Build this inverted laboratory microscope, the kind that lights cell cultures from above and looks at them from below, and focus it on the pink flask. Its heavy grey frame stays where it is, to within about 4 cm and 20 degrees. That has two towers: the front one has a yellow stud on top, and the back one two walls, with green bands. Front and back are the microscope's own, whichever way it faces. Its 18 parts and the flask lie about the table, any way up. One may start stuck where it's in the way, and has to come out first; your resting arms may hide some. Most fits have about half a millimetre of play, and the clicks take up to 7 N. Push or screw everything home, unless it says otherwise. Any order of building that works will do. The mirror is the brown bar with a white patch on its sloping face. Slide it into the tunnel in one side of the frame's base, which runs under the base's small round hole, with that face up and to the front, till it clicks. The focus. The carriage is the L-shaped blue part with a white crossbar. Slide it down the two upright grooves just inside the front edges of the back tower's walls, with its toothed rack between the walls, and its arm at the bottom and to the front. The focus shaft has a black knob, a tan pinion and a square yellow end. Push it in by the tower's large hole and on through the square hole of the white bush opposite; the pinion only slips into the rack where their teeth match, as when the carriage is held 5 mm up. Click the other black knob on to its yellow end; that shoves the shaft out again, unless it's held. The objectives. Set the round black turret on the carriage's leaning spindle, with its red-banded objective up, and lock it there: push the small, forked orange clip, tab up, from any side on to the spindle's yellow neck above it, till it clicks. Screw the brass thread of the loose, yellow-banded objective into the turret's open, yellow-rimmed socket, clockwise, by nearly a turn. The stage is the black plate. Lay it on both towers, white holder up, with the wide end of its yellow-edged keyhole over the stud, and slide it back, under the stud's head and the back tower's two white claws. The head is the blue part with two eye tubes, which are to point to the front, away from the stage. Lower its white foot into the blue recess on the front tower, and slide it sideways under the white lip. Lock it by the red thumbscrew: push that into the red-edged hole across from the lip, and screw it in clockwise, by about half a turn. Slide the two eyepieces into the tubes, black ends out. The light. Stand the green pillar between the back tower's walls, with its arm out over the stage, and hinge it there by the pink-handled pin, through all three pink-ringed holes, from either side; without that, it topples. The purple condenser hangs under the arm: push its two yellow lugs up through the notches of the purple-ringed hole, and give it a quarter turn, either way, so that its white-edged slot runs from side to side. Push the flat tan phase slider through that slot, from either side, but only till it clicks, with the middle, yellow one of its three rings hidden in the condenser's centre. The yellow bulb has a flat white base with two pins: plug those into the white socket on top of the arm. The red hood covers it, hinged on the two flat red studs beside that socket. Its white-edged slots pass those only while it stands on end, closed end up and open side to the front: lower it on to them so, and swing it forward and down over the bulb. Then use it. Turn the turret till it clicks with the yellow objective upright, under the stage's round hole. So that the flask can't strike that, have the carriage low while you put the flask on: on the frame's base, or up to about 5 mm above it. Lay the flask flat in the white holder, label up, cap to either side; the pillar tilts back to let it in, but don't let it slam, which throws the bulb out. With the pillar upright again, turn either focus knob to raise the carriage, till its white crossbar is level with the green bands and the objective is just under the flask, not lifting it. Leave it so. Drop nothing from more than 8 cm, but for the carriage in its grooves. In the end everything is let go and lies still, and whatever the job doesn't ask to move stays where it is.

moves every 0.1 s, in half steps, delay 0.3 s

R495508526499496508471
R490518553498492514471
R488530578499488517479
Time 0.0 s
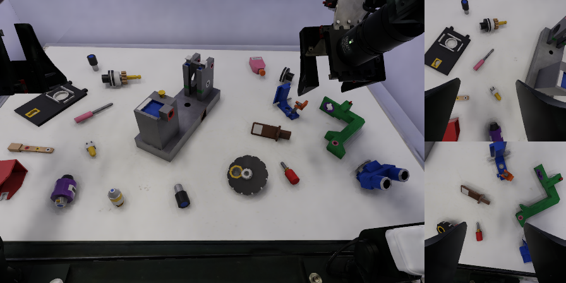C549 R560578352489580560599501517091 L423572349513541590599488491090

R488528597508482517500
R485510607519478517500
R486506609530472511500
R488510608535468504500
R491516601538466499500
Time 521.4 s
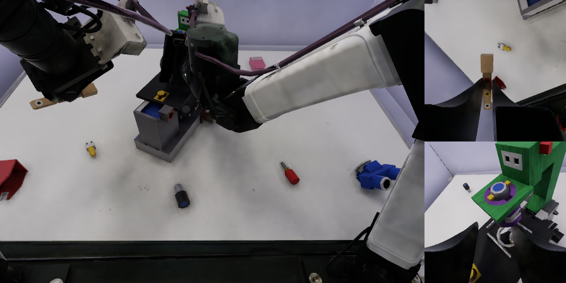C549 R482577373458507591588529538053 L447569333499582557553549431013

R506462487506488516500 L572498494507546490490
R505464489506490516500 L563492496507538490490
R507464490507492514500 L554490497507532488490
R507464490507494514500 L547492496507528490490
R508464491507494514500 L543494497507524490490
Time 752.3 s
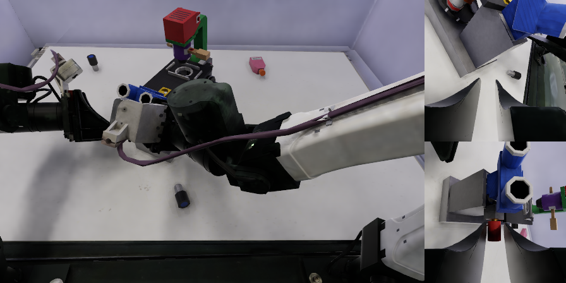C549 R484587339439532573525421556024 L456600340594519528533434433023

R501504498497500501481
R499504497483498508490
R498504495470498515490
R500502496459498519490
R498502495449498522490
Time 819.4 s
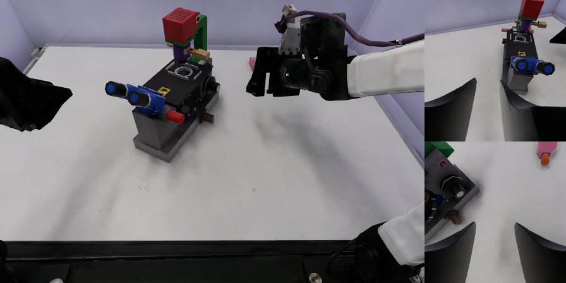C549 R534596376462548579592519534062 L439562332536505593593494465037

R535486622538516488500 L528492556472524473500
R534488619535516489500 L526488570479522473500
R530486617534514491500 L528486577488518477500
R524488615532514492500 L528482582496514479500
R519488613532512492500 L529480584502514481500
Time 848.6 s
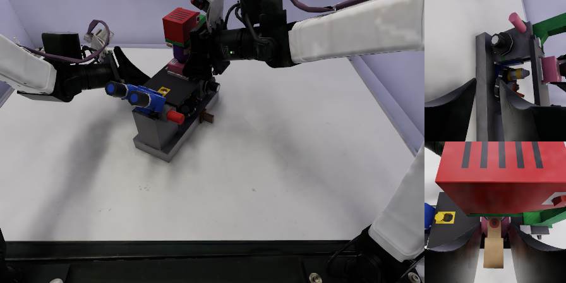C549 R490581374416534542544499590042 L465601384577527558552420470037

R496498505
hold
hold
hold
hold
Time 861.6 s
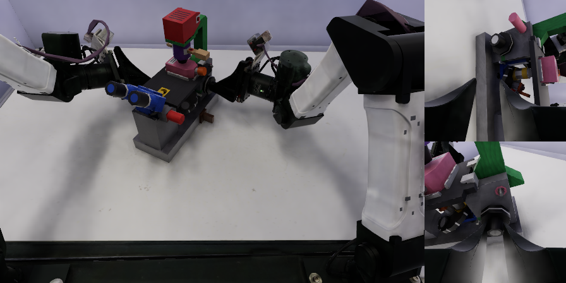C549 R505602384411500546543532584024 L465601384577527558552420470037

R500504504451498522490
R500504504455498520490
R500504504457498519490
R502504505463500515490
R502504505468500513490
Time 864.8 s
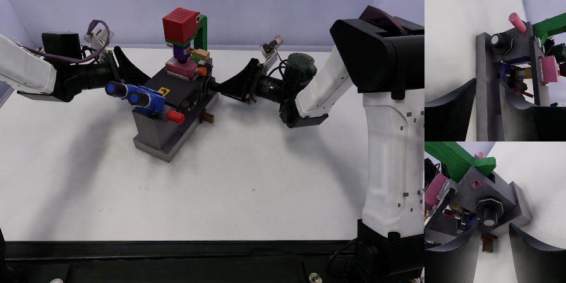C549 R510604384411502546533573560043 L465601384577527558552420470037

R520474478509498499500
R517472481511498500500
R512470483513498501500
R506470485513498501500
R506470485513498501500
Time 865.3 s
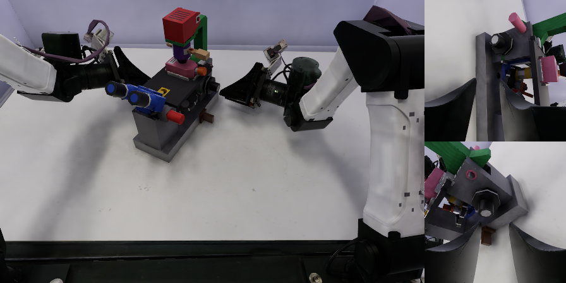C549 R513606382411504546533574559043 L465601384577527558552420470037

R506472485511498500500
R506472485511498500500
R505474489511498500500
R504478495509498499500
R503490499
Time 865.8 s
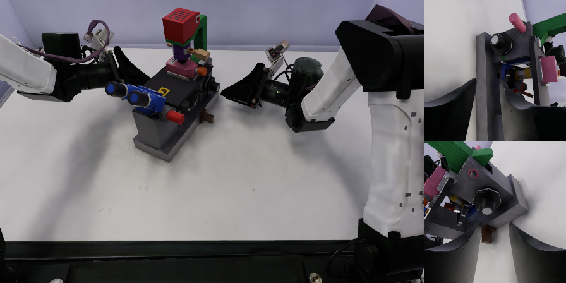C549 R514605381411503546533573560043 L465601384577527558552420470037

hold
R500508500
R500508500
R500508500
R500508500
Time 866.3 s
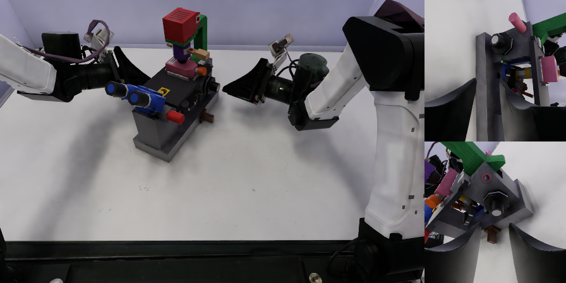C549 R514601380411500545532570564043 L465601384577527558552420470037

R500508500
R498506499
R498506499
R498506499
R500506500
R500506500
R500504500
hold
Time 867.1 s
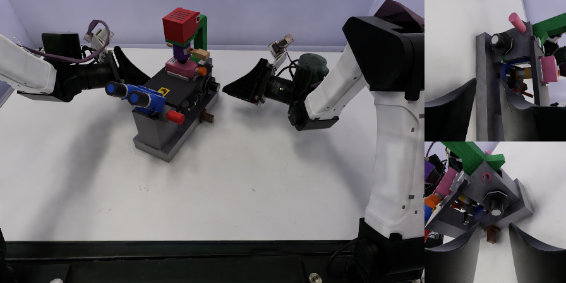C549 R514601380411500545532570564043 L465601384577527558552420470037

hold
L489486480505506498462
L476472459512512497462
L469460435519520495475
L460444422527526494500
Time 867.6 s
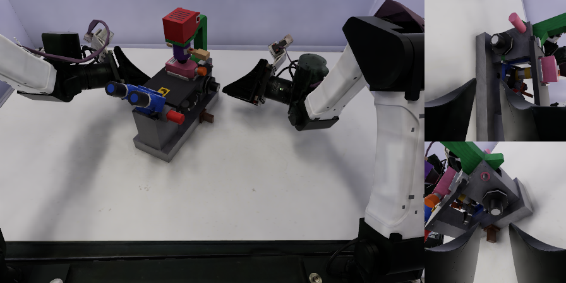C549 R514602380411501545532570563043 L465601384577527558551420470031

L472448440526522496500
L478450434528526497500
L482458425528528497500
L487472434520524498500
L488470432523524497500
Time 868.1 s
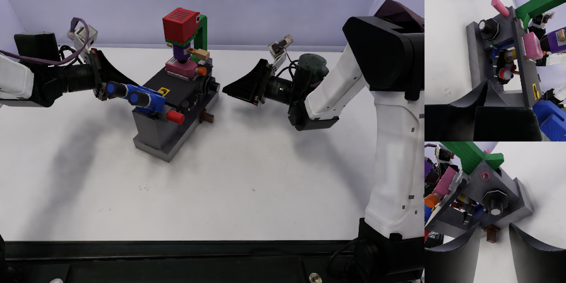C549 R514602380411501545532570563043 L460594374582520553546422458000

L493468436525524498500
L496476437520522498500
L502478444519520497500
L509482454519518497500
L512488457514516497500
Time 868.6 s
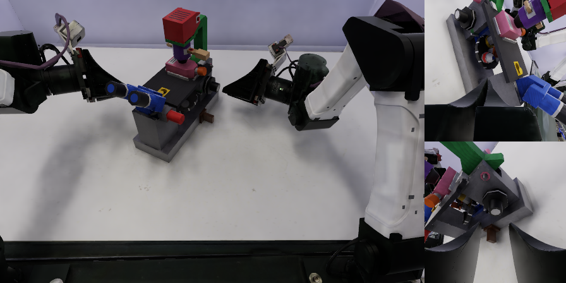C549 R514602380411501545532570563043 L458589363588513545539426445000

L511492464512512498500
L516492472507510499500
L517494477504508500500
L520498478503508499500
L521502476501506498500
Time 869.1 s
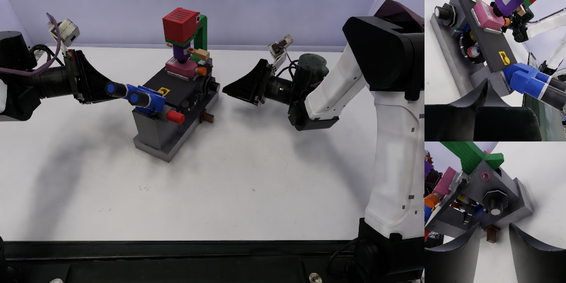C549 R514602380411501545532570563043 L459585357592508539534431436000

L520504478
L521504481
L516500487
L510500491
L504502495
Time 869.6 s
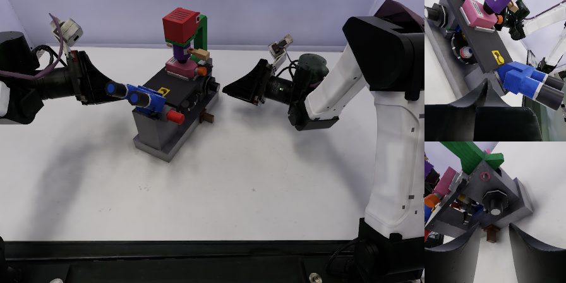C549 R514602380411501545532570563043 L462585355593507536531433432000

L502504496
L502506494
L502506494
L502502496
hold
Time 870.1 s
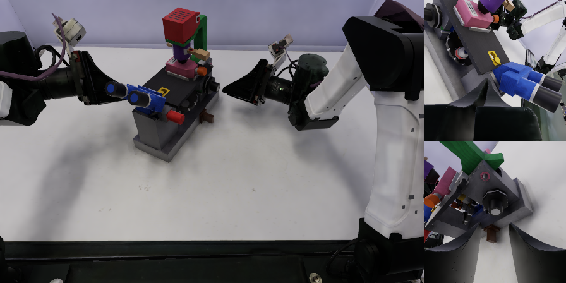C549 R514602380411501545532570563043 L463584354593506536530433432000

hold
hold
hold
hold
L502502505
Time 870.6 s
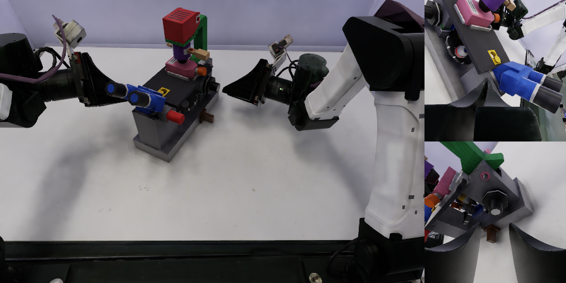C549 R514602380411501545532570563043 L463584354593507536531432433000

L505502509
L506502511
L504502515
L504500517
L503500519
L503502519
L502500520
L502500520
L503500523
L503500523
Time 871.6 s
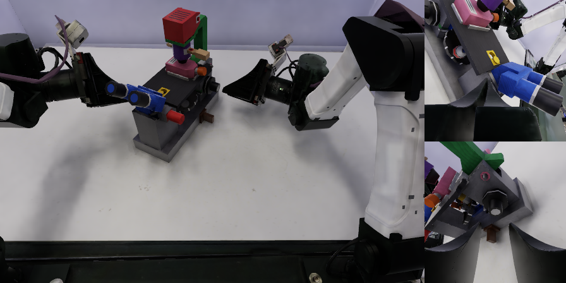C549 R514602380411501545532570563043 L464585353593507536530432433000

L503500523
L501498522
L502496520
L502498520
L500498520
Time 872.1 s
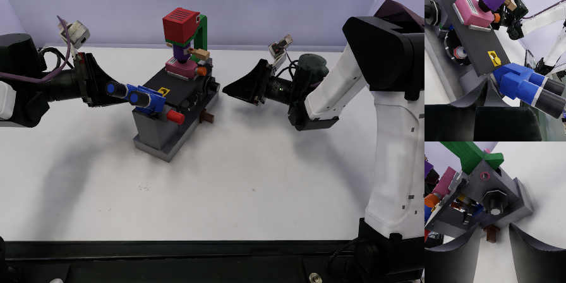C549 R514602380411501545532570563043 L465585354593507536531432434000

L500498515
L499500508
L498500504
hold
L500500500
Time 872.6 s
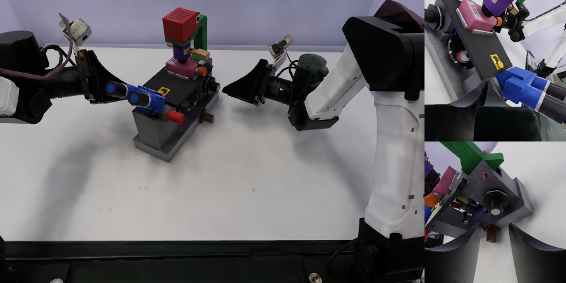C549 R514602380411501545532570563043 L465585356593507536531432433000

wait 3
R514498493 L494500498
R527494488 L489500495
R539490480500500500526 L469498502
R548476479504500502526 L453498508
R544462478508498501519 L431496518
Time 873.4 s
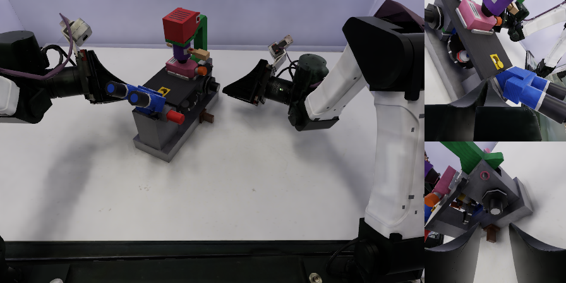C549 R515602380411501545533571562043 L465585356593507536530432433000

R537448479513496501500 L430496520
R527442483514494502500 L446502509495506502500
R519444486514494502500 L459506500493508501540
R514454487513494501500 L467508495491510501540
R512460488511496500500 L469508495492508499540
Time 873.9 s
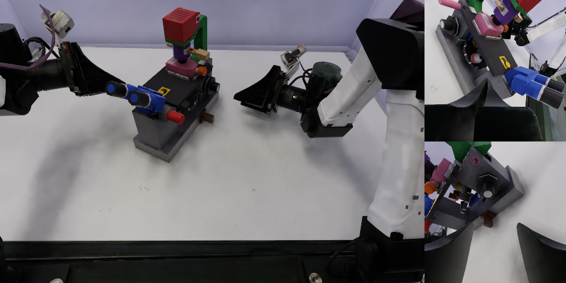C549 R524604376412504547534574558069 L454582362592506540533435432000

R511462490511496500500 L469508495490506498532
R509460493511498500500 L475508492492506499528
R509462495511498500500 L478506490492506499517
R506466496511498500500 L480504491494506498500
R503466497511498500500 L480504491493506497500
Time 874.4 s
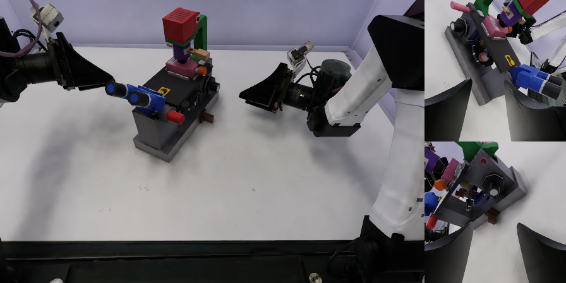C549 R526602374411503546533573559069 L450582364592507538533435432060

R503468497511498500500 L480506491493506497500
R503468499511498500500 L482504490493506497500
R503470499509498499500 L488504486494506498500
R502478501506498501500 L494506484493506497500
R500492500 L496508485493504497500
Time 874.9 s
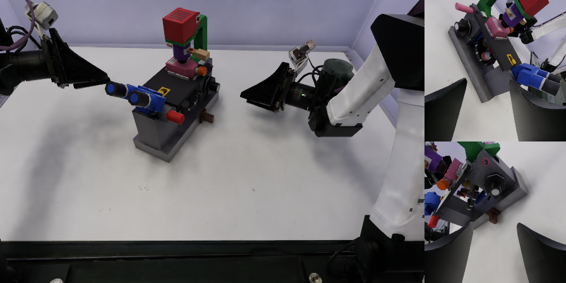C549 R526601374411502546533573560069 L447581365592507538533434432069

L496506485494504498500
R499506502 L495504487495504496500
R501506503 L495504487495504496500
R501506503 L496504489
R499506502 L499504491
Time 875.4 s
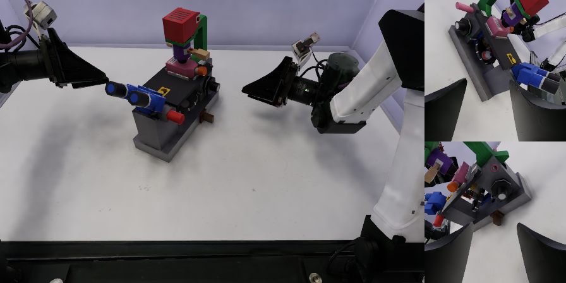C549 R526597374411500545532570564069 L446581365593507537532434433069

R499506502 L502506494
R499506502 L502506496
R499504502 L502506496
R501504503 L502506496
R501504503 L502504496
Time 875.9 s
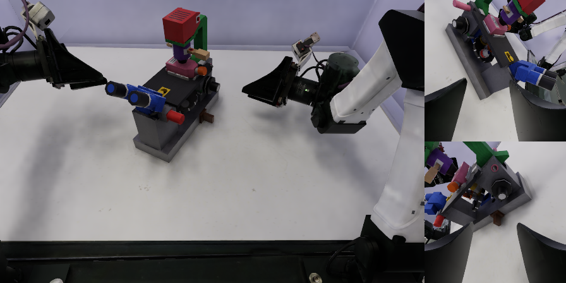C549 R526597374411500545532570563069 L445581364593506536530432433069

R499504502
R499504502
hold
hold
hold
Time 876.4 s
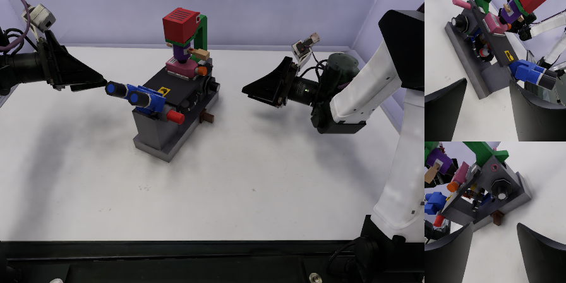C549 R526597374411500545532571563069 L445582364593506536530432433069

hold
hold
hold
hold
hold
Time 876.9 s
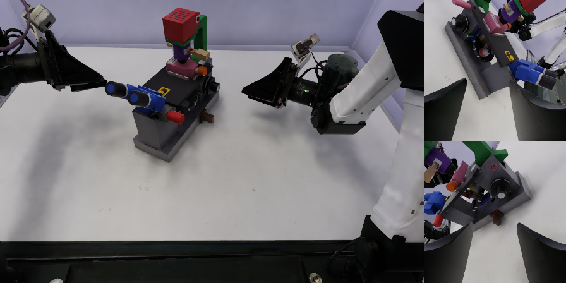C549 R526597374411501545532571563069 L445582364593506536530432433069

hold
hold
hold
hold
hold
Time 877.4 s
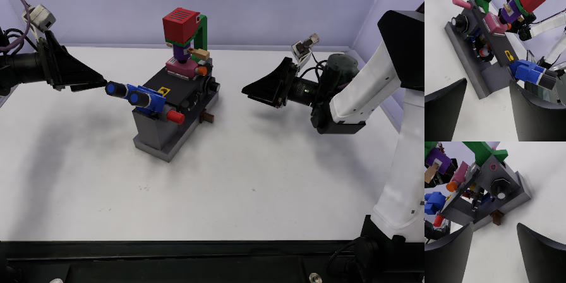C549 R526597374411500545532571563069 L445582364593506536530432433069

hold
hold
hold
hold
hold
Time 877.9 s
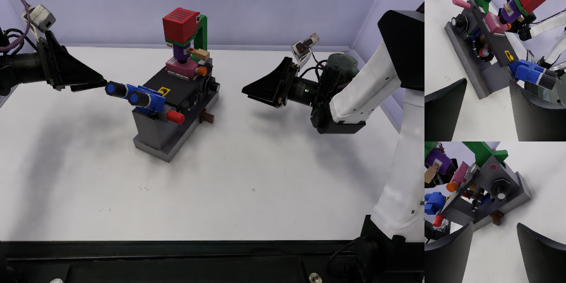C549 R526597374411500545532571563069 L445582364593506536530432433069

done
